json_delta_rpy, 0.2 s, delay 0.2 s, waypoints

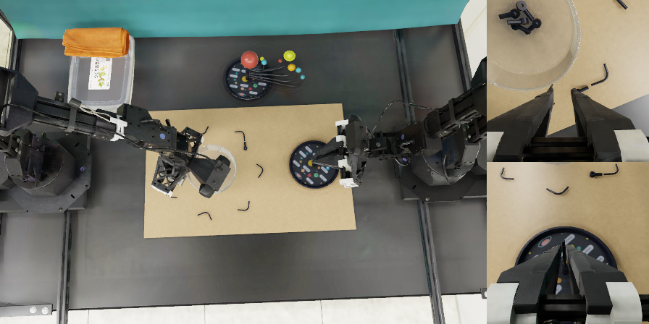R 6 -178 53, 2 86 -51, 100 -3 -1, 1. L -17 141 62, -2 0 -100, -87 50 2, 16. Camera -303 -6 1066, 29 0 -96, -3 -100 -1

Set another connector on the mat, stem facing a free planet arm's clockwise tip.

{"right": {"position": {"x": 0.0, "y": -0.4, "z": 0.5}, "rotation": {"roll": -0.1, "pitch": 0.0, "yaw": 0.0}, "grip": 0.00}, "left": {"position": {"x": 3.8, "y": -32.6, "z": 6.1}, "rotation": {"roll": -0.9, "pitch": 0.8, "yaw": 27.6}, "grip": 0.28}}
